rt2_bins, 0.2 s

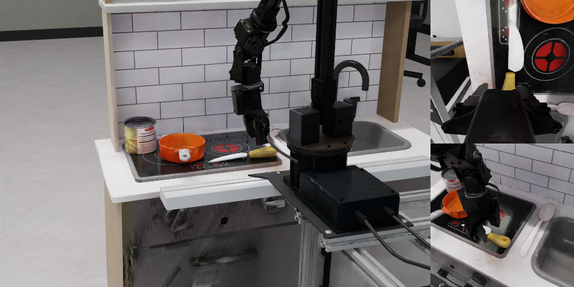R 207 20 57, -3 -13 -99, 100 -1 -3, 39. Camera -727 374 414, 90 -26 -35, -28 -96 0

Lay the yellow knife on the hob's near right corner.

0 119 127 144 128 128 128 2
